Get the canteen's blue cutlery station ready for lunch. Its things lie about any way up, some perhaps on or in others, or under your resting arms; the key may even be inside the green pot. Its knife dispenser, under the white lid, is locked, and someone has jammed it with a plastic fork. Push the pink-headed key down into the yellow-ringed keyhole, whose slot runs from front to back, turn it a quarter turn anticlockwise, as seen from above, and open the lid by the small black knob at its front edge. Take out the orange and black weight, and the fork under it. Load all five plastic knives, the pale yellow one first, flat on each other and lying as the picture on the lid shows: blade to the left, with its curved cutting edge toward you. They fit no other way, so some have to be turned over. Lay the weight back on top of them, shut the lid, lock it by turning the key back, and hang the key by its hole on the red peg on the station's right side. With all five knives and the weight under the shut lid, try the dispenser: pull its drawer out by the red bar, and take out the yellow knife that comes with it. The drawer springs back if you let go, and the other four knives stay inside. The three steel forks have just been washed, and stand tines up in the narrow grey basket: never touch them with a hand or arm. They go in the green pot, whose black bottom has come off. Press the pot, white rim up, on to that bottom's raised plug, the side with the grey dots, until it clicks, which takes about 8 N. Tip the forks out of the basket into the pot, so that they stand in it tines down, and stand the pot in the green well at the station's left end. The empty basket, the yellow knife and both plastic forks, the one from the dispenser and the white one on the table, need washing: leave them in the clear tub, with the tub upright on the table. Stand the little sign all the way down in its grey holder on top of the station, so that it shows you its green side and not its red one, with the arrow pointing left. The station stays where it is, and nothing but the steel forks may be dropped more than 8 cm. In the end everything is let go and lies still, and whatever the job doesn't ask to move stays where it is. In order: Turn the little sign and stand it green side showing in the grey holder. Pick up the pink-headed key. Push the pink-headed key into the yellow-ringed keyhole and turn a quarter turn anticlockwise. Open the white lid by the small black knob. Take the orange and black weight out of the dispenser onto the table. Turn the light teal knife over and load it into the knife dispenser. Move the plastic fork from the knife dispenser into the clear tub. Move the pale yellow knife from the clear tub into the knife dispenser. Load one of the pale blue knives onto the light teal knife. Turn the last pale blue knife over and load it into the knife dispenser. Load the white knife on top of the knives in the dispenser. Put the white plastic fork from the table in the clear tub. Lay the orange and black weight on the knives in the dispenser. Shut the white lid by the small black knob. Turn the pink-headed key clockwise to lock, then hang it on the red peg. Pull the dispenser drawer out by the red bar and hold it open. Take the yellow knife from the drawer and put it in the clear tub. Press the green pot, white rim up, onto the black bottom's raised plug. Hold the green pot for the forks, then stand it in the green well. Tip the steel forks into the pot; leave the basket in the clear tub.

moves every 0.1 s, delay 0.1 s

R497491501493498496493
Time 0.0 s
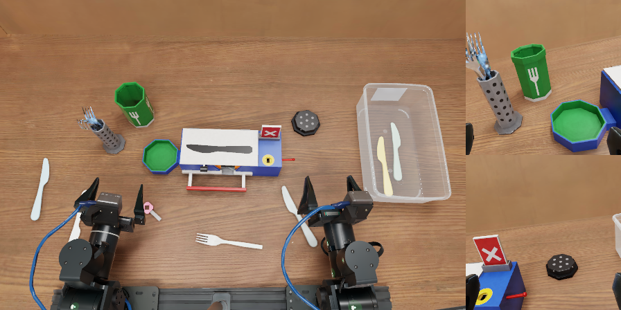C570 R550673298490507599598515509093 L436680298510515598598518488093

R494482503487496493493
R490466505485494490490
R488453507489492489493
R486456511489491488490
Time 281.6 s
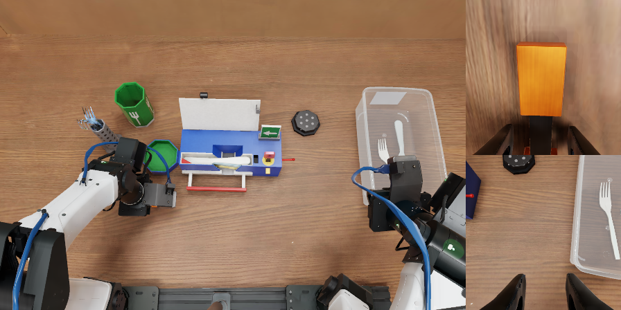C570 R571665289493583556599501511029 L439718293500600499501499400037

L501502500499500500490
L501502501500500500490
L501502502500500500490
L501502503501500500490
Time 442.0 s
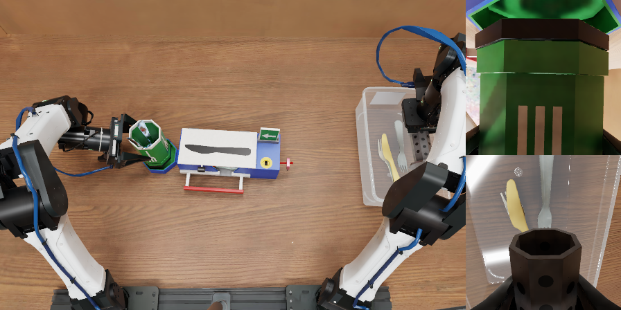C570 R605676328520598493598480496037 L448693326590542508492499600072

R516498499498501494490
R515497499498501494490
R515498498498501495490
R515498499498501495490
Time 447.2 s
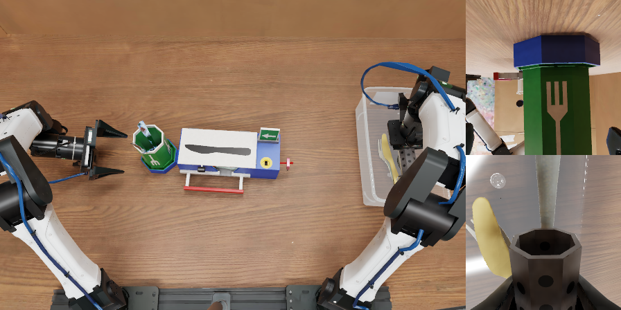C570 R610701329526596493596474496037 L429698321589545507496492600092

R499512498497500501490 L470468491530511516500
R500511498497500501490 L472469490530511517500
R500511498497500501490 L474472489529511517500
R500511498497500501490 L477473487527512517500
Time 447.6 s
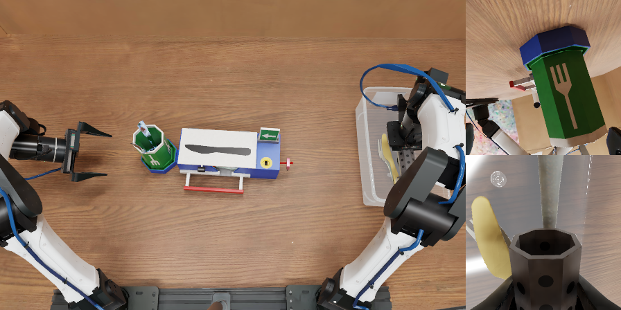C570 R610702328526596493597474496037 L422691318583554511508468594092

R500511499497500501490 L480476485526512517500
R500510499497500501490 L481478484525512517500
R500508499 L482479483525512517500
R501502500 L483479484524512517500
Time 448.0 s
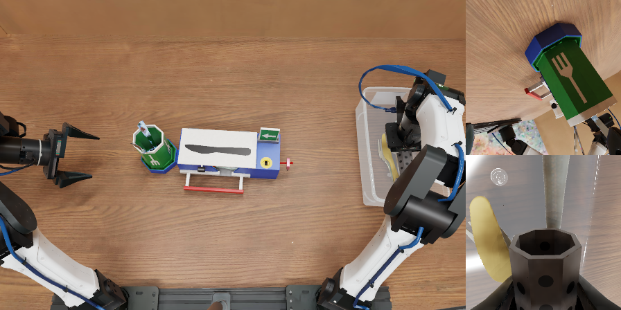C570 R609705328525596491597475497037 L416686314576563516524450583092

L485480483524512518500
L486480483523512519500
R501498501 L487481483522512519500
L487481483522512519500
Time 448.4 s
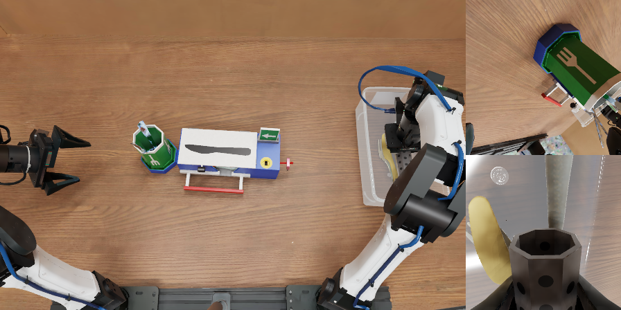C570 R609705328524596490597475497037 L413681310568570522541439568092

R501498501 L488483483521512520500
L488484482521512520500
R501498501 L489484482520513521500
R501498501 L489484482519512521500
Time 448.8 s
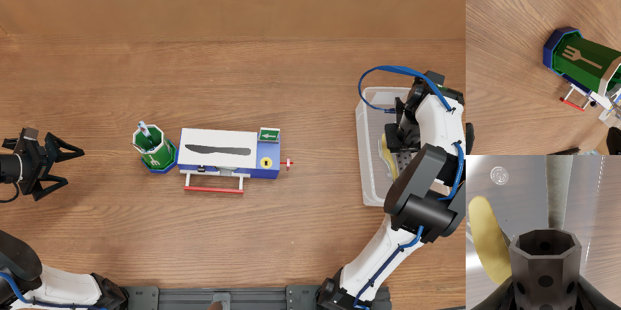C570 R609705328524596490597475497037 L410677305558576529559436550092

R501498502 L490485483518513522500
R501498501 L491486482518512522500
R501499501 L493487482517512523500
L494487482516512523500
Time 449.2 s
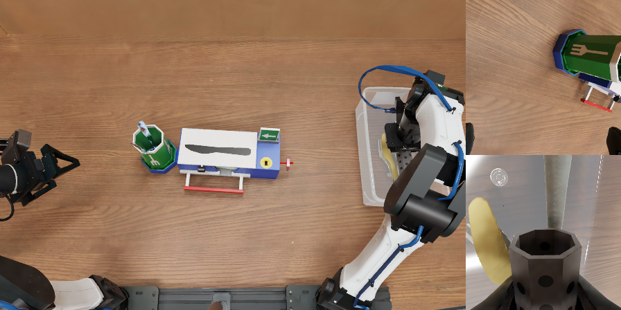C570 R609705328525596490597475497037 L408674300546581537576443531092

L496487483515512523500
L496488483514512523500
L498490483513511524500
L500490483513511525500
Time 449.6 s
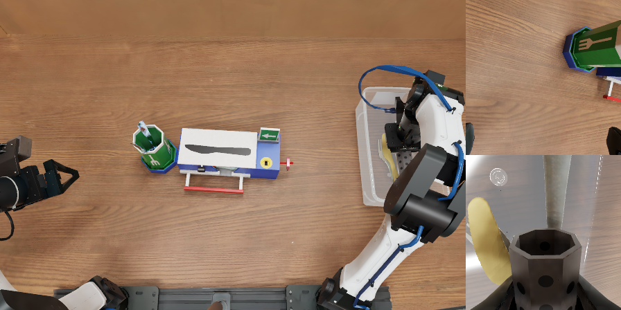C570 R610705328525596490597475497037 L408671295533584544589458514092

L503491484511510524500
L504492486510509521500
L504494489507508518500
L505495491506507516500
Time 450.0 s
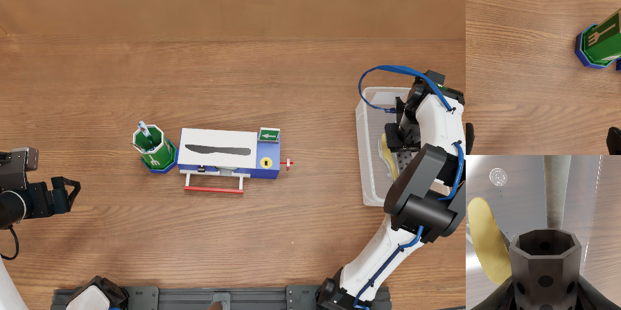C570 R610705328525596490597475497037 L409669291518584551597477502092

L504496493505506514500
L504496492505505514500
L504496493505505513500
L503496494505504512500
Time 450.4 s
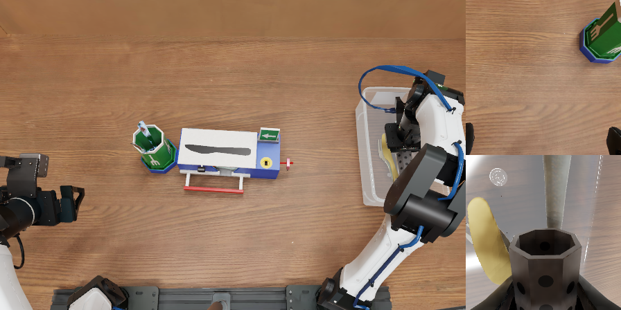C570 R610705328525596490597475497037 L411669289512583554599488496092

L501497496503503508500
L499498497502502505500
L499499498502501504500
L499498499502501503500
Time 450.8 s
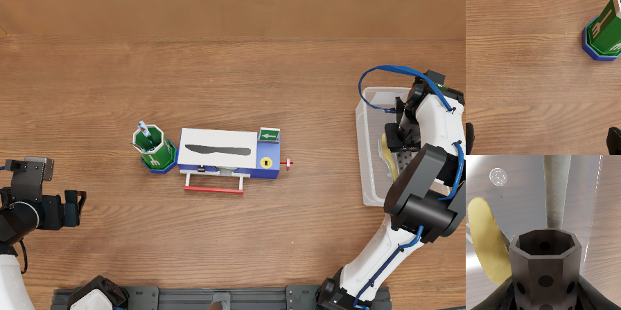C570 R610705328525596490597475497037 L412668288507583556600496493092

L499498499502501503500
L499498499502501503500
hold
hold
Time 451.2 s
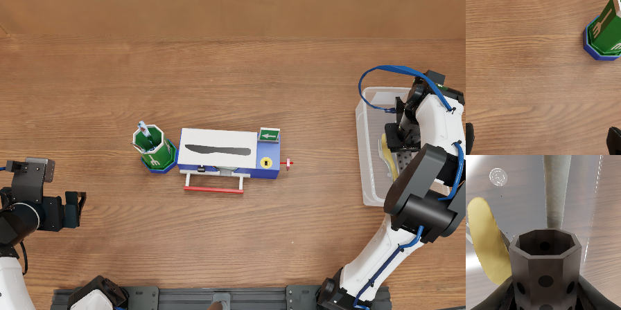C570 R610705328525596490597475497037 L412668288506582557600498492092

hold
hold
hold
R500500500500500500517
R500500500500500500517
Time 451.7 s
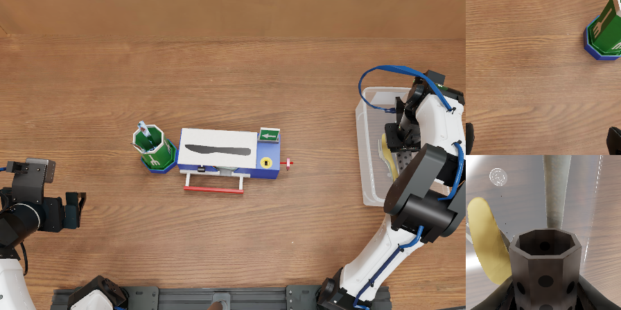C570 R610705328525596490597475497037 L412668288506582557600499491092

R500500500500500500515
hold
hold
hold
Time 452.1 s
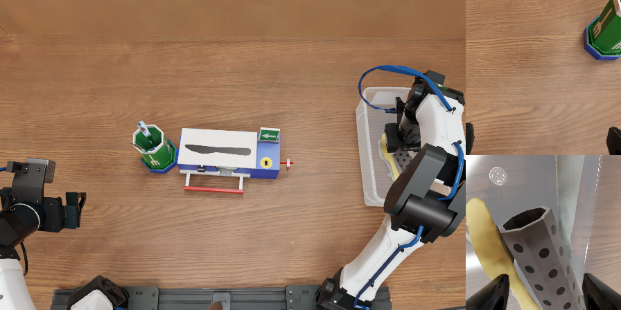C570 R610705328525596490597474497052 L412668288506582557600499491092

R499479500
R499459500
R501442506503500499500
R502435509506500498500
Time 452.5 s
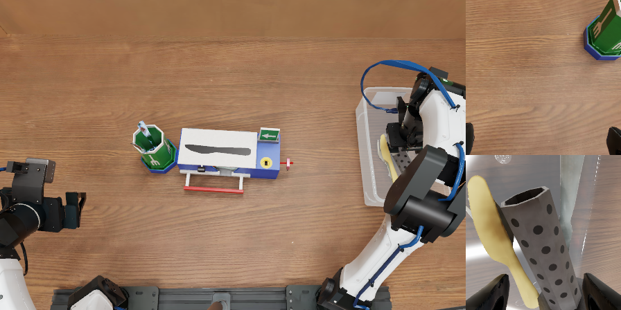C570 R609701325523596485597476498052 L412668288506582557600499491092

R493442499511499500500
R484451490515497502500
R473462479517496505500
R467475474518495507500
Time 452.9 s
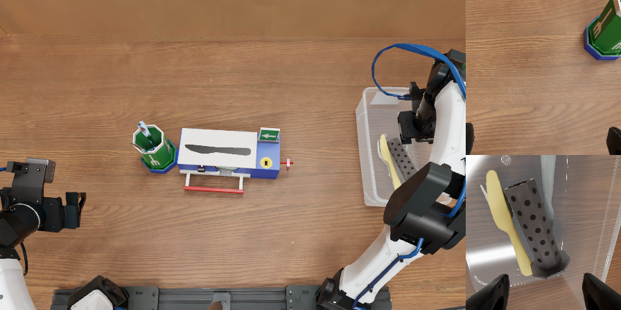C570 R607682324524597494597476498052 L412668288506582557600499491092

R468487474515495508500
R467491473514494509500
R466492474515494510500
R468491475515494509500
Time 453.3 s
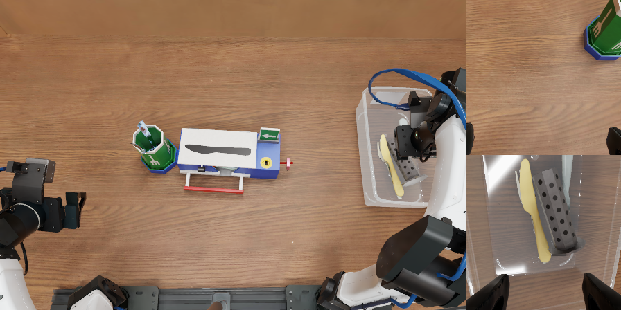C570 R598676315520597512598480499052 L412668288506582557600499491092

R467489476516494509500
R465490475516493509500
R466492476515493509500
R466491477516493510500
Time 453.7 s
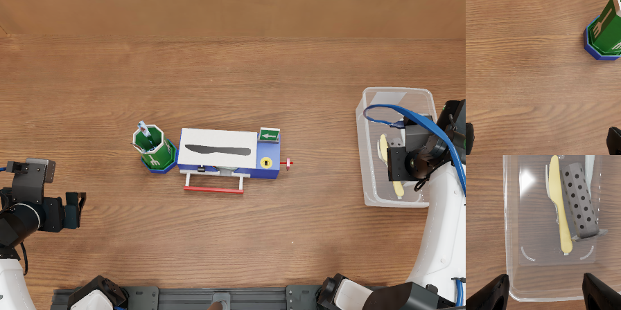C570 R589671305513595528599487501052 L412668288506582557600499491092

R467492478515493510500
R467493480514493509500
R475496488511494508500
R478498490509495508500
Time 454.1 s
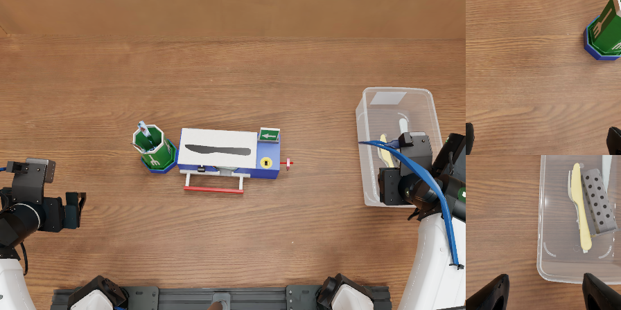C570 R581667297506590543600492504052 L412668288506582557600499491092

R480501490507496508500
R480501489507496507500
R481500490506496506500
R483501492505496506500
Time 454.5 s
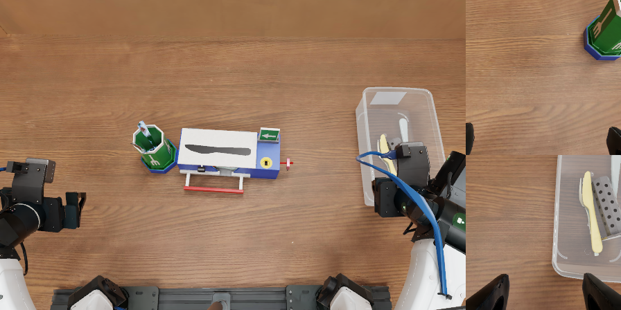C570 R577665293501587550600495507052 L412668288506582557600499491092

R485503493504496506500
R487503493504497506500
R487503494503497505500
R487502494504497505500
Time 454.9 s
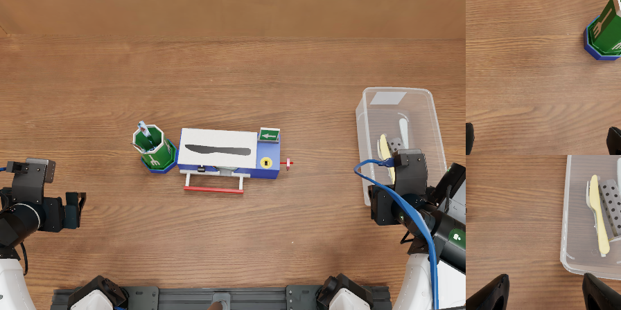C570 R574664291498584554600497508052 L412668288506582557600499491092

R488503495503497505500
R490505497502498505500
R492505499501498504500
R494506499500498504500
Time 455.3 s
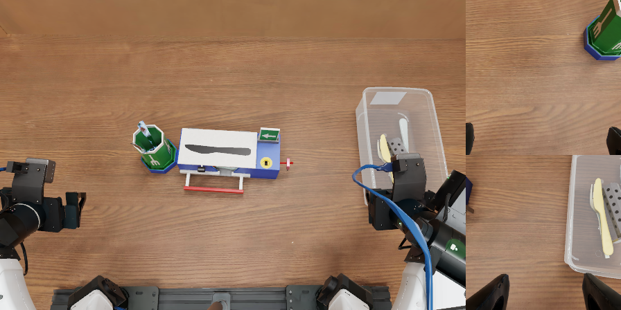C570 R573664289497583556600497509052 L412668288506582557600499491092

R494505500500499504500
R494505500500499504500
R495505500500499503500
R497503500
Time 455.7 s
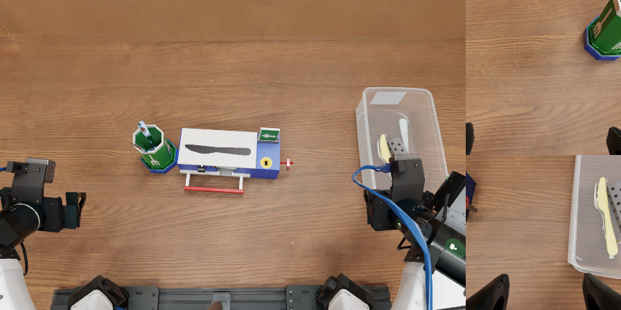C570 R572664289495583556599499510052 L412668288506582557600499491092

hold
hold
hold
hold
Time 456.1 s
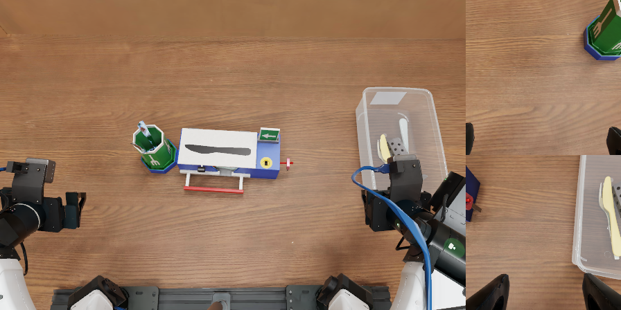C570 R571665289493583556599501511052 L412668288506582557600499491092

hold
hold
hold
hold
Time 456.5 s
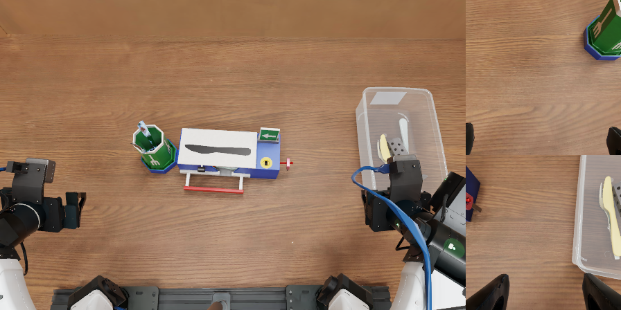C570 R571665289493583556599501511052 L412668288506582557600499491092

hold
hold
hold
hold
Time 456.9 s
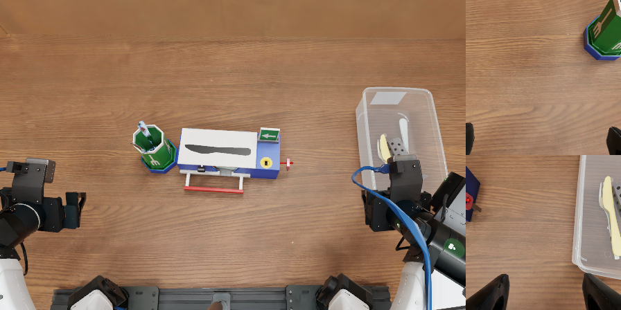C570 R571665289493583556599501511052 L412668288506582557600499491092

hold
hold
hold
hold
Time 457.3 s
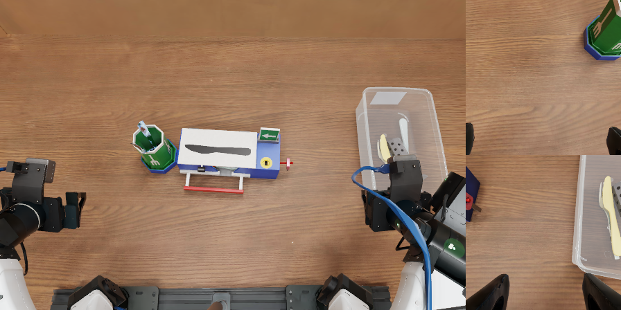C570 R571665289493583556599501511052 L412668288506582557600499491092

done
